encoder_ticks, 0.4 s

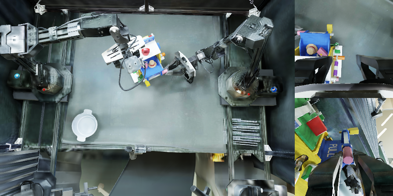R joints -38 19 59 -64 -86 -143, 38 -99 141, -45 89 0, -79 -40 46, 14. L joints 9 6 -14 -14 92 67, 19 64 285, -23 -12 -97, -48 87 0, 43. Camera -267 -11 1064, 19 0 -98, 2 -100 1
1610,2269,2715,1315,1071,417,14,2154,2112,1883,1891,3097,2814,43

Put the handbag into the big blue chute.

1610,2269,2715,1315,1071,417,0,2150,2036,1969,1891,3088,2822,42
